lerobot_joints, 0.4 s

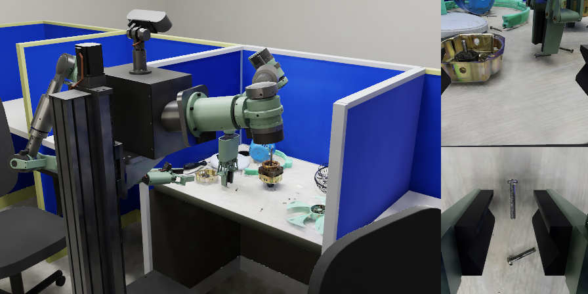R joints 2 108 -26 -40 117 63 -23, 432 54 30, 0 4 -100, 100 -1 0, 24. L joints 113 94 -33 -110 -87 -49 98, 297 145 76, 94 -29 -17, -29 -96 1, 73. Camera -1035 -1150 871, 72 61 -34, 65 -76 0
{"right_j1.pos": 1.7, "right_j2.pos": 107.8, "right_j3.pos": -25.9, "right_j4.pos": -39.9, "right_j5.pos": 117.3, "right_j6.pos": 62.6, "right_j7.pos": -23.1, "right_grip.pos": 32, "left_j1.pos": 112.7, "left_j2.pos": 93.6, "left_j3.pos": -32.6, "left_j4.pos": -110.2, "left_j5.pos": -86.6, "left_j6.pos": -49.2, "left_j7.pos": 98.2, "left_grip.pos": 97}

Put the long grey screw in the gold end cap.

{"right_j1.pos": -0.9, "right_j2.pos": 108.1, "right_j3.pos": -24.1, "right_j4.pos": -38.1, "right_j5.pos": 114.0, "right_j6.pos": 63.4, "right_j7.pos": -23.9, "right_grip.pos": 29, "left_j1.pos": 112.6, "left_j2.pos": 93.3, "left_j3.pos": -33.0, "left_j4.pos": -110.7, "left_j5.pos": -87.4, "left_j6.pos": -48.9, "left_j7.pos": 98.7, "left_grip.pos": 99}
